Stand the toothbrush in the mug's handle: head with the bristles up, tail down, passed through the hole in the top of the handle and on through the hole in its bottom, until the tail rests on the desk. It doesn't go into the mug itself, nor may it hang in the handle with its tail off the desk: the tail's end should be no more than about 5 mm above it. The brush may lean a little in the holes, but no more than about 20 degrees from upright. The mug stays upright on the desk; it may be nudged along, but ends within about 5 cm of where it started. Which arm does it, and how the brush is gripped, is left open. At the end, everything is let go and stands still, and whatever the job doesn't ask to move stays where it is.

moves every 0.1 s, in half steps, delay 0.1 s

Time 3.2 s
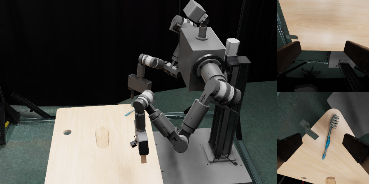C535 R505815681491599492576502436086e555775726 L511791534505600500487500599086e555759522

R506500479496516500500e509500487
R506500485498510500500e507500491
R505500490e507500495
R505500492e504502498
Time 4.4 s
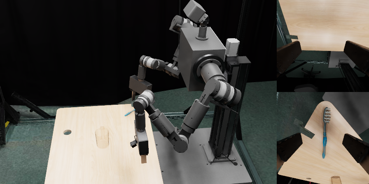C535 R506816678490599492571501429086e556775723 L511791534505600500487500599086e555759522

R497512492500502500460
R497514490500502500467
R497512490500502500480e477498528
R499510492500502500492e470496535
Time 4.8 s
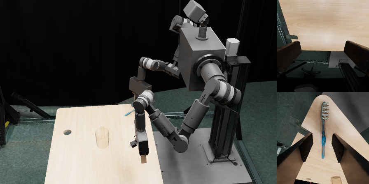C535 R506818675491599491570500428034e555774724 L511791534505600500487500599086e555759522

R496510498
R496508496
R498508496
R498506496e480496522
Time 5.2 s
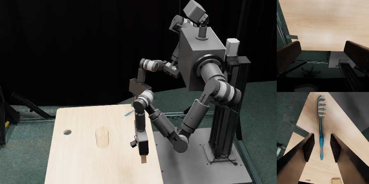C535 R505820674490599491569501428032e552774727 L511791534505600500487500599086e555759522

R500506498e475494528
R498506502
R500508500
R500506500
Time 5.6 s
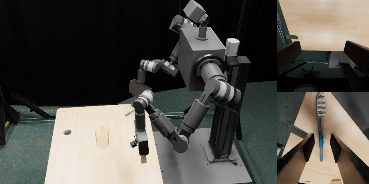C535 R505821674490599491569501428032e549773731 L511791534505600500487500599086e555759522

R500506500e486496519
R500506500e482494522
R498504504
R498504502
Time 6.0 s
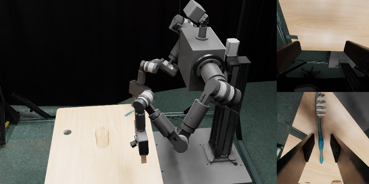C535 R505823674490599492569501428032e548773733 L511791534505600500487500599086e555759522

R498504500
R500504498
R500506500e488496515
R500506500e486494517
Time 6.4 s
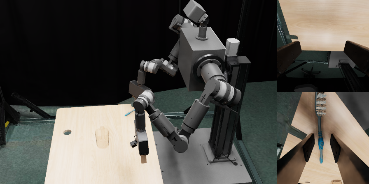C535 R505824674490599491569500428032e547772733 L511791534505600500487500599086e555759522

R500504502
R500504500
R500506500
hold
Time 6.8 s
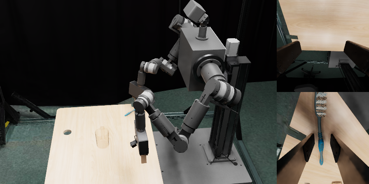C535 R505824674490599491569501428032e545772735 L511791534505600500487500599086e555759522

Re491496509
Re491496509
hold
hold
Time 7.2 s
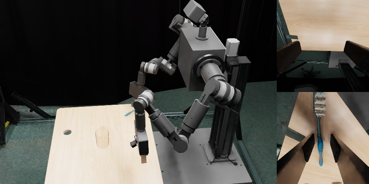C535 R505825674490599491569501428032e545771736 L511791534505600500487500599086e555759522

hold
hold
R500500500500500500468
R500500500500500500468
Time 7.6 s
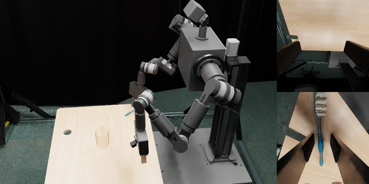C535 R506825674490599491570500428011e545771736 L511791534505600500487500599086e555759522

R500500500500500500490
R500500500500500500490
R500500500500500500490
R500488500
R500476500
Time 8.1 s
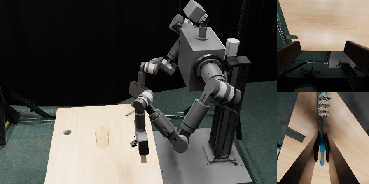C535 R505824674490599492569501428010e544771736 L511791534505600500487500599086e555759522

R500470500
R500470500
R500482500
R498482498
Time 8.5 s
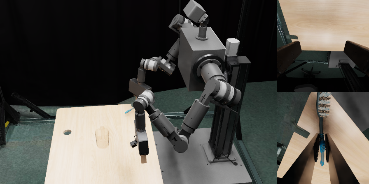C535 R505819675490599492569501428010e542770735 L511791534505600500487500599086e555759522

R500474498e479488504
R500470500e477486506
R498472502
R498482500
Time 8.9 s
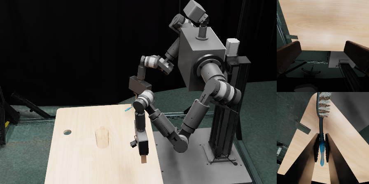C535 R505813675490599492569501428010e540768735 L511791534505600500487500599086e555759522

R500494500
hold
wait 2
R492498497500498504490e498500500
R471498491501494512490e494496497
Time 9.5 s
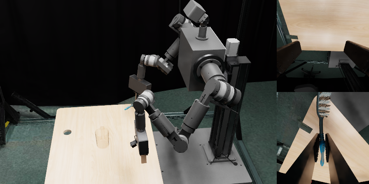C535 R505812674489599491569501428010e538767734 L511791534505600500487500599086e555759522

R442494482503486524490e486490497
R414486475506478537490e481484494
R389474468509468547490e477480494
R372460458514460558490e471474493
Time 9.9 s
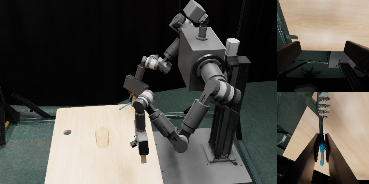C535 R487809668466593491578523442010e535764733 L511791534505600500487500599086e555759522

R363440449521454567490e469470491
R360418439528446573490e467468488
R369398426536440578490e467464488
R386384414546436581490e467462488
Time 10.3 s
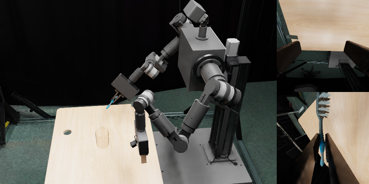C535 R458793655426566485567572483010e529758731 L511791534505600500487500599086e555759522

R412378400555432584490e469460489
R443382389563432585490e471460491
R474398385569434586490e473460491
R500422385572438582490e475462491
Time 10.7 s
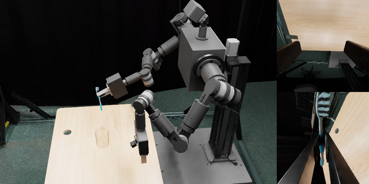C535 R445768632410523462504590544010e522750729 L511791534505600500487500599086e555759522

R521452394574442576490e479464492
R532478407573448572490e481466494
R534504423568456565490e483470492
R530520441560462557490e487474493
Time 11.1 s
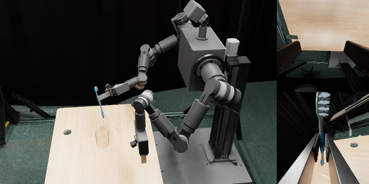C535 R451763612424505436443541571010e518743727 L511791534505600500487500599086e555759522

R526526459550470543490e490480497
R517526476537480532490e492486497
R509516489522488518490e496490498
R502506496509496507490e498496500
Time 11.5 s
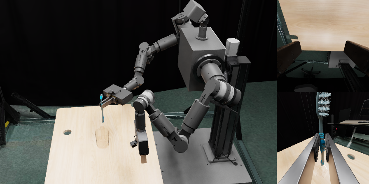C535 R455768606434508426426504567010e516739726 L511791534505600500487500599086e555759522

hold
hold
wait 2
R498512496e505506492
R497532490e514516479
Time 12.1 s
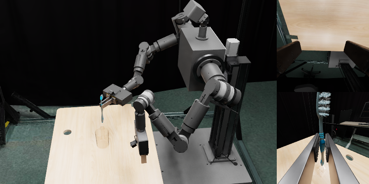C535 R454768606433507426426503567010e517740725 L511791534505600500487500599086e555759522

R499536486498500500490e517518476
R501518490e509508487
R502504496
hold
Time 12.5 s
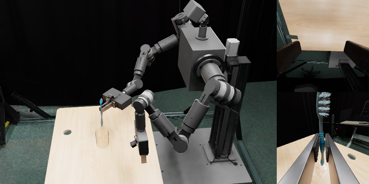C535 R454773604433507426426503567010e519742722 L511791534505600500487500599086e555759522

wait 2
R498512502
R498524502
R500528500
R502520498e516524500
